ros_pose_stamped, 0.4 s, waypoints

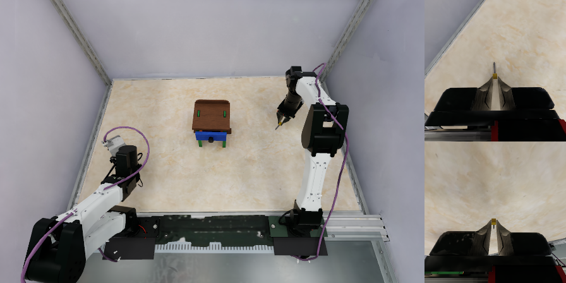R 438 -309 52, 8 -7 -99, -65 -76 0, 10. L 253 355 50, 71 48 -52, 55 -83 -2, 10. Camera -108 -19 862, 48 3 -88, 0 -100 -3
right_pose: {position: {x: 0.4378, y: -0.3088, z: 0.0516}, orientation: {x: 0.936, y: -0.347, z: 0.050, w: 0.018}}
right_gripper: {position: 0.0103}
left_pose: {position: {x: 0.2534, y: 0.3547, z: 0.0497}, orientation: {x: -0.837, y: -0.246, z: -0.465, w: 0.149}}
left_gripper: {position: 0.0101}

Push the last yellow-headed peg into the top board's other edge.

right_pose: {position: {x: 0.4358, y: -0.3048, z: 0.0616}, orientation: {x: 0.933, y: -0.355, z: 0.061, w: 0.006}}
right_gripper: {position: 0.0000}
left_pose: {position: {x: 0.2554, y: 0.3547, z: 0.0657}, orientation: {x: -0.835, y: -0.248, z: -0.469, w: 0.145}}
left_gripper: {position: 0.0000}
